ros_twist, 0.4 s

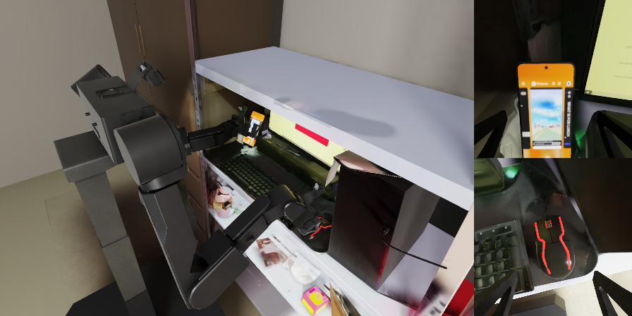R 417 -325 89, 62 -11 -77, -24 -97 -5, 81. L 632 239 131, 96 21 -21, 21 -98 -4, 99. Camera -132 -692 751, 49 67 -56, 81 -59 0

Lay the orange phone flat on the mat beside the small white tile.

right_twist: {linear: {x: -0.002, y: -0.006, z: 0.001}, angular: {x: -0.01, y: 0.00, z: 0.01}}
right_gripper: {position: 0.083}
left_twist: {linear: {x: 0.002, y: 0.005, z: 0.001}, angular: {x: 0.00, y: 0.00, z: 0.00}}
left_gripper: {position: 0.100}
